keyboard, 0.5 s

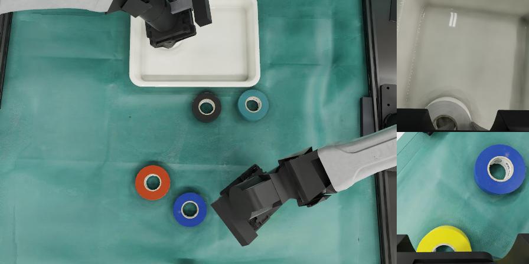R 146 778 1, -31 92 -24, -61 1 79, 47. L -43 766 348, 42 91 5, 14 -1 -99, 23. Camera 797, 4 98 17, 100 -4 0

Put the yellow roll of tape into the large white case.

R> f1 x1 L> f1 s2 x23
